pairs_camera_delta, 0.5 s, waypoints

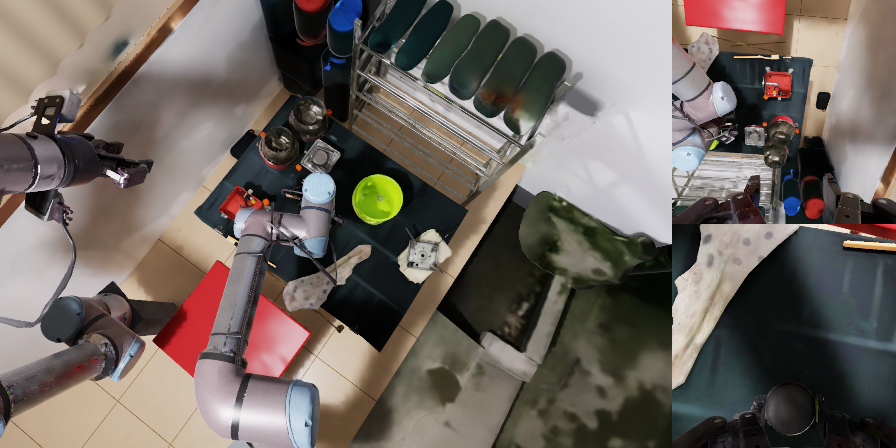R -41 -13 1264, 0 23 97, -90 -43 10, 46. L -359 -118 732, 24 -20 95, -85 -51 11, 60. Camera 1299, 0 -22 -98

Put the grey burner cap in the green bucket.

R: position x=+0 y=-5 z=-20 rotation rx=+0.3 ry=+0.1 rz=-0.1 grip=-40 | L: position x=+0 y=+0 z=+0 grip=+1
